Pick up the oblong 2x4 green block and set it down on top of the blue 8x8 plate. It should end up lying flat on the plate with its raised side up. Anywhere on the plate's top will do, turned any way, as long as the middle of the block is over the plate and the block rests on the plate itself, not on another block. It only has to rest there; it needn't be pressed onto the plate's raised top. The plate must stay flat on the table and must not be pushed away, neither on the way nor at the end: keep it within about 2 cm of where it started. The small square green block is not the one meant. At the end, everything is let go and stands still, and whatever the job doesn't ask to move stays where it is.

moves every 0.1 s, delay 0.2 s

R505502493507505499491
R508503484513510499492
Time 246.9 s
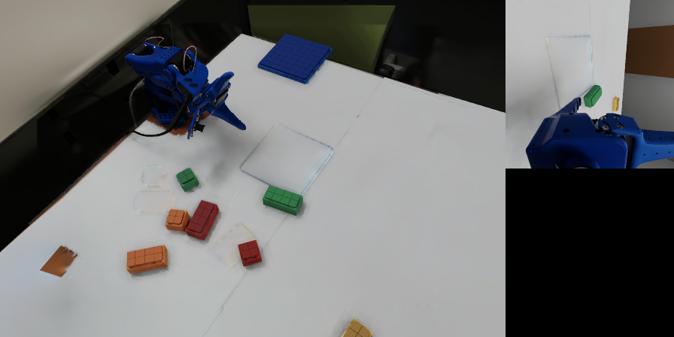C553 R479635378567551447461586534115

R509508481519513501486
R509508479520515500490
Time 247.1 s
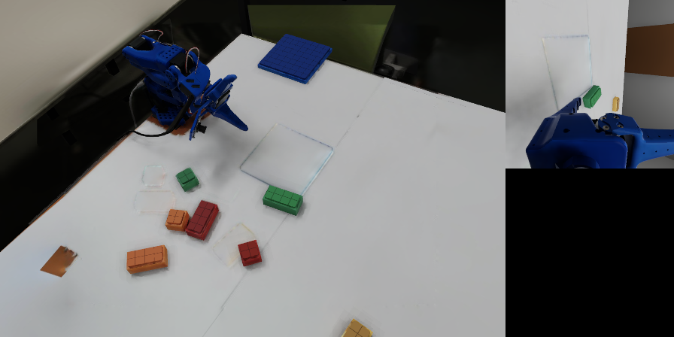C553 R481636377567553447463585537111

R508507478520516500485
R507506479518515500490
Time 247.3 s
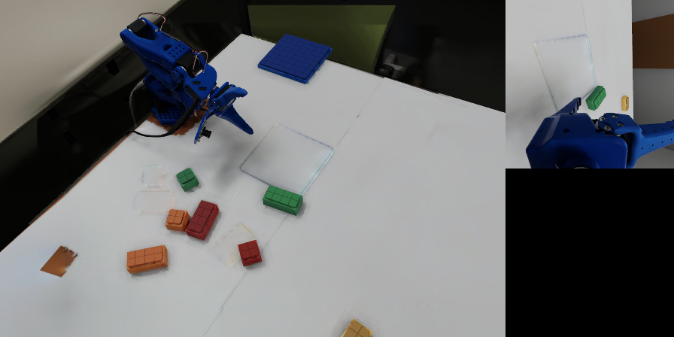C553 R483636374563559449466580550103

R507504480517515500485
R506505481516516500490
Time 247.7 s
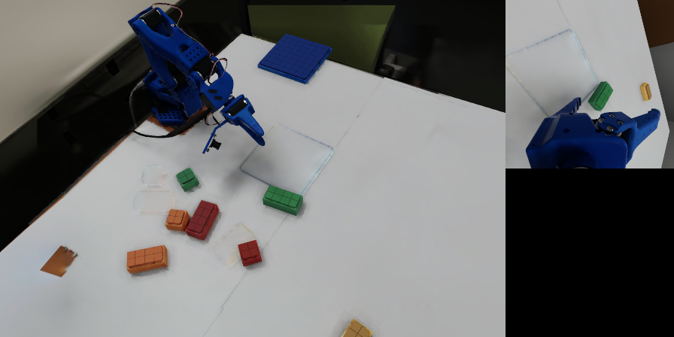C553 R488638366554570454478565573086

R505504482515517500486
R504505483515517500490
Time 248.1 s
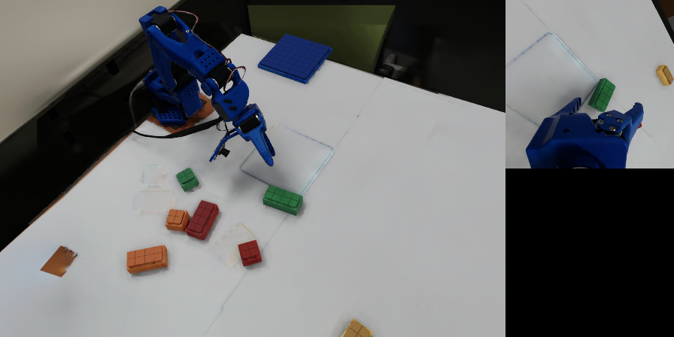C553 R492640360544581461497545589067

R502505483513518501493
R501505485512516501500
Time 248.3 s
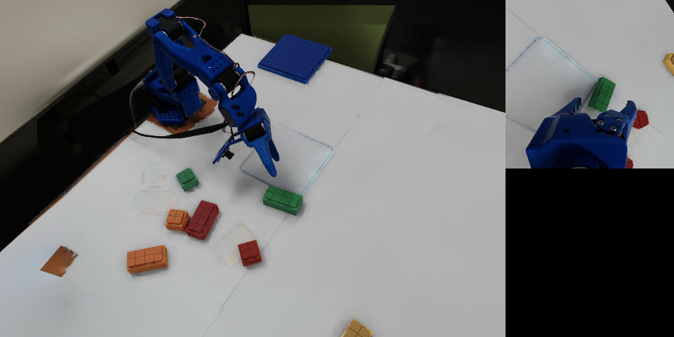C553 R492641358540584464503538592061

R499504489508512501500
R499503491507511501500
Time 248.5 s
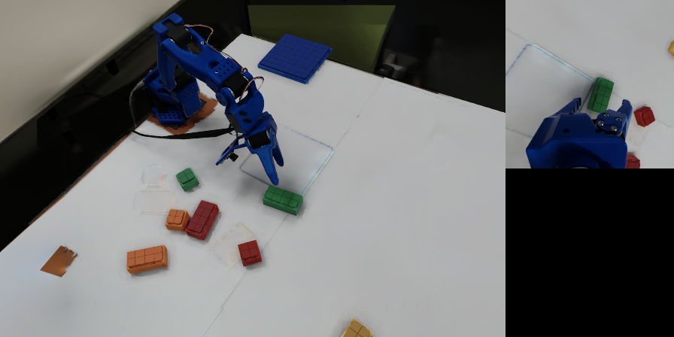C553 R494642355536588467513530595057

R499503491508512501500
R498503490508513501500
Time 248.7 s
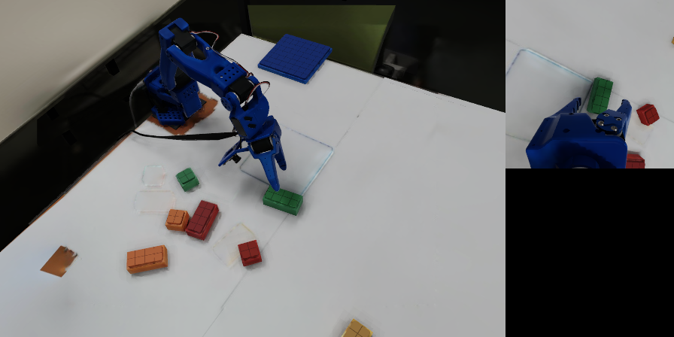C553 R494643354533590470518525595056

R497503493505510501500
R498502493507512501500
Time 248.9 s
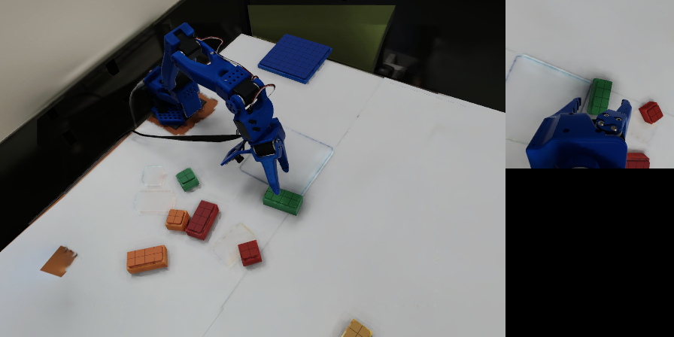C553 R495643353530591473525520595056

R498501491511517503500
R498501492507512502500
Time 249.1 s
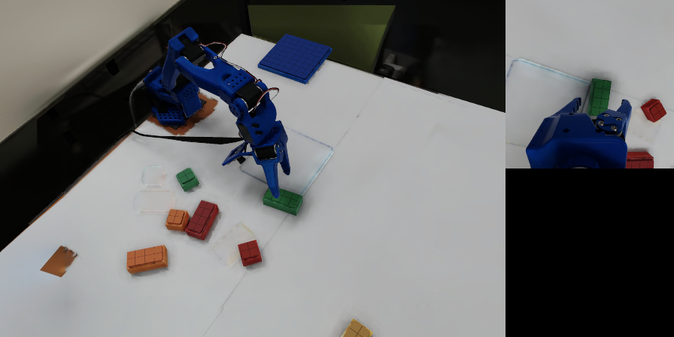C553 R495644352527593476532515594056

R496503495502506501500
R495500497501503500500
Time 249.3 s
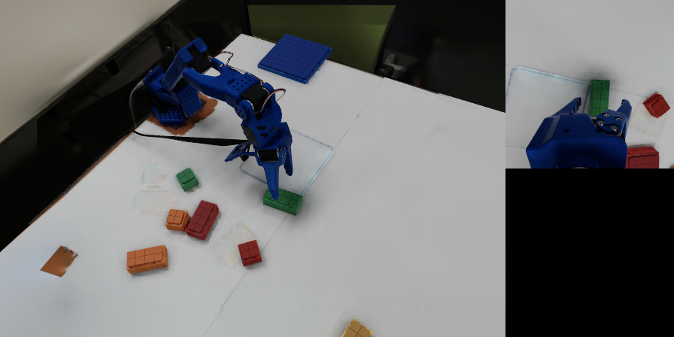C553 R496643351524595478537512592056

R495499496500503500500
R496498496500503499500
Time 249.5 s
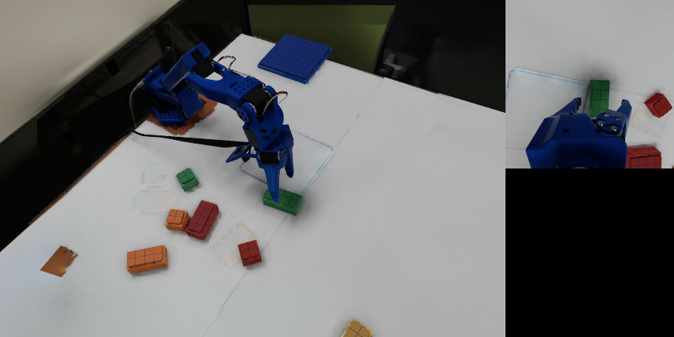C553 R496644351523595479538511592056

R496498496500503499500
R498499497
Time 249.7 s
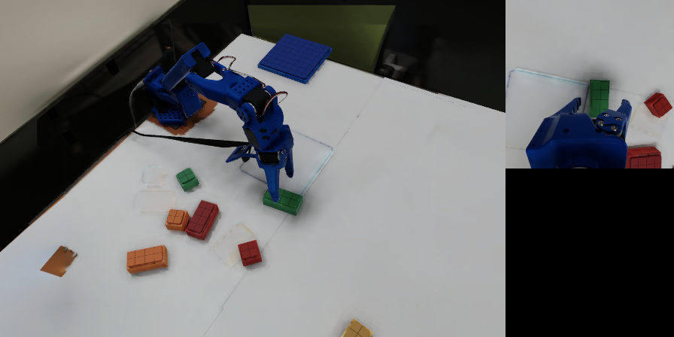C553 R496644351523595479539511592056

R498500498
hold
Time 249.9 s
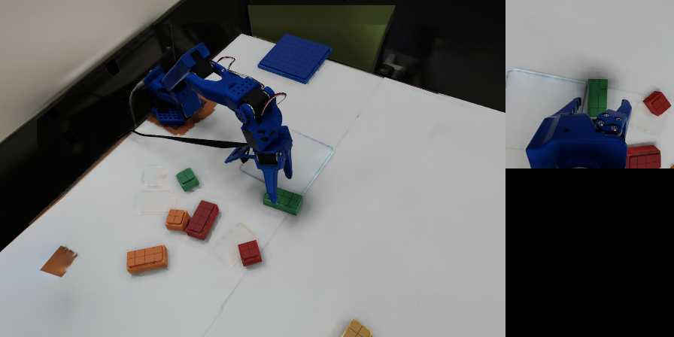C553 R495644350523595479540511591056

hold
hold
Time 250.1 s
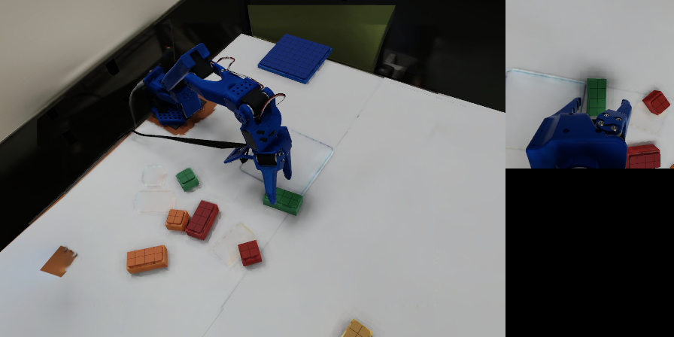C553 R495644350523595479541510591056

hold
R499507500502501502500
R500515499504501503500
R499519499504500503500
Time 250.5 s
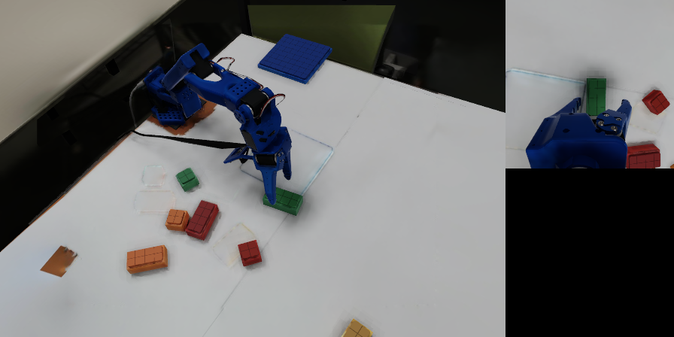C553 R495644350522595479541510591056

R499519500502500502500
R499514500
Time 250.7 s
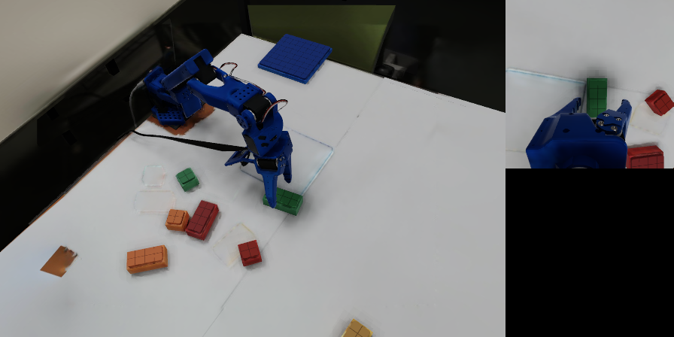C553 R495647350520596482541509591056

R500512501
R500507499500500500463
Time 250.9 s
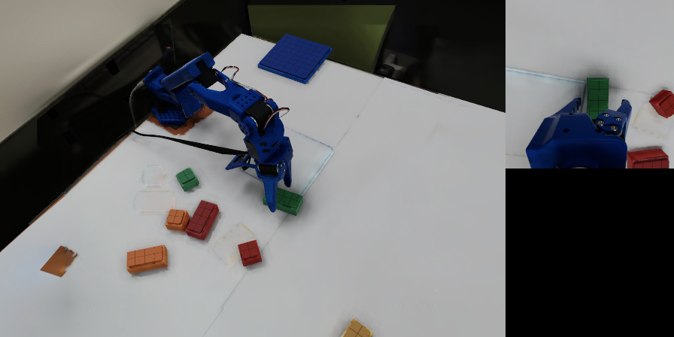C553 R495650350519597482542508591056

R499502497500501500463
R499501497500501500474
